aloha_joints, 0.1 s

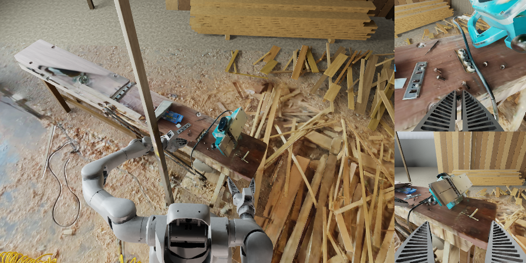R joints -128 4 7 -163 5 -18 5, 332 -262 152, 92 -2 -39, -2 -100 0, 119. L joints -13 55 90 -92 -65 19 -11, 634 53 20, 47 -60 -65, -79 -61 0, 10. Camera -161 -19 1346, 55 0 -83, 2 -100 2
[-0.235, 0.958, 1.574, -1.608, -1.137, 0.327, -0.198, 0.08, -2.237, 0.068, 0.128, -2.843, 0.079, -0.306, 0.093, 0.99]

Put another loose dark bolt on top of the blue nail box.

[-0.269, 0.981, 1.559, -1.650, -1.168, 0.375, -0.186, 0.00, -2.237, 0.068, 0.128, -2.843, 0.079, -0.306, 0.093, 0.99]
